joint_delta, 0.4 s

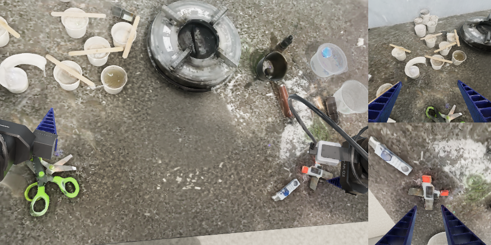R joints -7 -60 10 -129 -55 101 -123, 235 -335 51, 0 -1 -100, 96 -29 0, 46. L joints 25 37 28 -143 57 58 97, 345 318 178, 79 -22 -57, -27 -96 -1, 103. Camera 155 195 717, 27 -26 -93, -7 -97 25

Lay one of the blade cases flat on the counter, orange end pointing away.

R481483582532523433516498
